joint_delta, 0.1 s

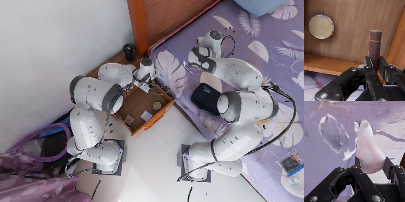R joints -18 25 22 -108 -5 138 -46, 665 -253 169, 13 10 -99, -77 64 -3, 44. L joints -11 28 -12 -123 12 150 0, 513 77 28, -1 1 -100, 55 83 0, 19. Camera 10 18 1163, 31 1 -95, 7 -100 1

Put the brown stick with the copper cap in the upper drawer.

R500500500500500500500460 L442536540474488572341481
